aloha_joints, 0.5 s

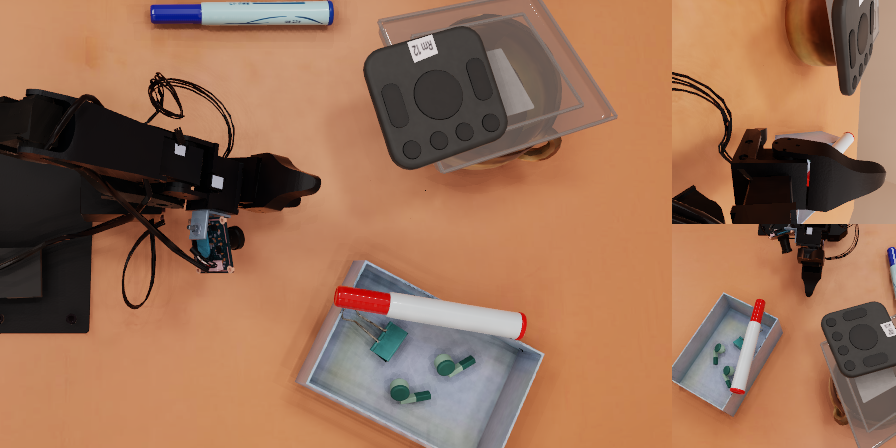R joints 99 -49 87 -2 -94, 93 -14 51, 80 -13 -58, 57 -14 81, 76. Camera -23 -113 704, 21 12 -97, 98 -5 20
[1.721, -0.864, 1.526, -0.042, -1.636, 1.00]

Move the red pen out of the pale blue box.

[1.862, -0.282, 0.744, 0.432, -2.187, 0.40]
